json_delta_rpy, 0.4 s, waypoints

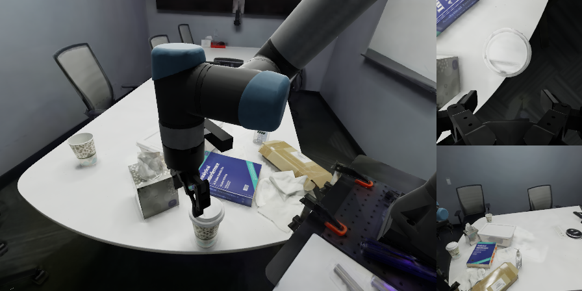R 398 300 197, -1 0 -100, -98 18 1, 85. Camera 143 480 548, 57 -60 -56, -70 -71 4

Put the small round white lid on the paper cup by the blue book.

{"arm": {"position": {"x": 2.4, "y": 2.7, "z": 6.6}, "rotation": {"roll": 0.0, "pitch": -0.5, "yaw": 0.5}}}
